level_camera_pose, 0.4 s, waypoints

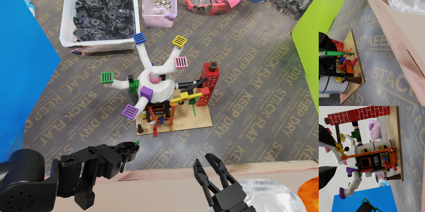R 129 697 151, -46 10 88, -88 -17 -44, 34. L -76 729 195, 55 68 48, -78 23 58, 6. Camera 873, 0 91 42, 100 0 0
R532674288454510588412483456034 L481682299555568548422523558006

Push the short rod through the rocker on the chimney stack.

L512671300577539550441518579000
